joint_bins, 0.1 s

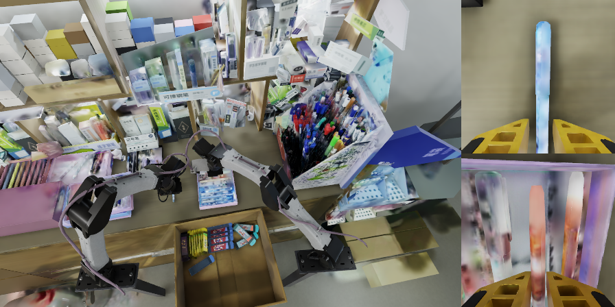R joints 47 151 137 -57 11 -50, 418 4 32, 35 11 -93, 93 7 36, 9. L joints -37 114 70 -35 -10 -41, 334 186 14, 28 3 -96, 8 -100 -1, 17. Camera -144 -43 997, 55 -3 -83, -7 -100 -1

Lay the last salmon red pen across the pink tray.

128 128 128 128 128 128 4 128 128 128 128 128 128 49
